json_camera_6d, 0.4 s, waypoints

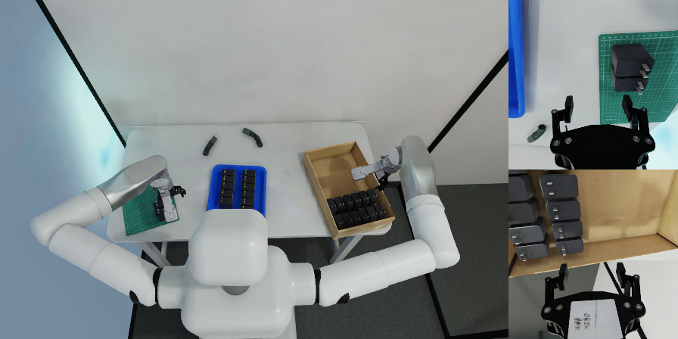R 478 35 1217, -2 34 94, -23 -92 33, 68. L -327 109 1230, -4 40 91, -96 24 -15, 69. Camera 1218, 0 -53 -85
{"right": {"position": [0.478, 0.035, 1.217], "rotation": [-0.973, 0.209, -0.099, -0.230, -0.917, 0.326], "gripper": 0.068}, "left": {"position": [-0.327, 0.109, 1.230], "rotation": [0.279, 0.884, -0.375, -0.959, 0.239, -0.152], "gripper": 0.069}}

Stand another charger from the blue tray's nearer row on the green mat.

{"right": {"position": [0.478, 0.035, 1.217], "rotation": [-0.973, 0.210, -0.100, -0.231, -0.917, 0.326], "gripper": 0.070}, "left": {"position": [-0.164, 0.109, 1.240], "rotation": [0.070, 0.919, -0.387, -0.997, 0.059, -0.039], "gripper": 0.069}}
